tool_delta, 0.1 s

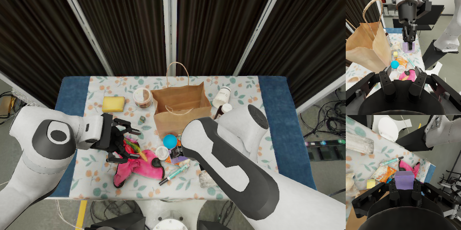R 8 694 144, -55 83 -9, -79 -55 -27, 44. L -138 646 167, 72 70 0, 0 0 -100, 70. Camera 879, -2 92 39, 100 2 0

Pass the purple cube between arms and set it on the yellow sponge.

R489527511495496511490 L509510506500505500501
